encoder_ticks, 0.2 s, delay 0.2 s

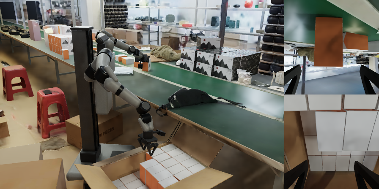R joints -52 71 -70 -80 30 38 -42, 353 -483 313, -1 -2 -100, 63 -77 1, 68. L joints -81 114 -92 -111 -56 10 -56, 210 650 572, 11 81 -57, -99 13 -1, 89. Camera 455 -1688 1092, -10 93 -34, 99 11 0
1461,2861,1250,1136,2386,2482,1573,68,1126,3344,1005,789,1410,2165,1407,89

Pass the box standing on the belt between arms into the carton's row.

1461,2861,1250,1136,2386,2482,1573,68,1148,3311,1007,845,1427,2169,1443,90
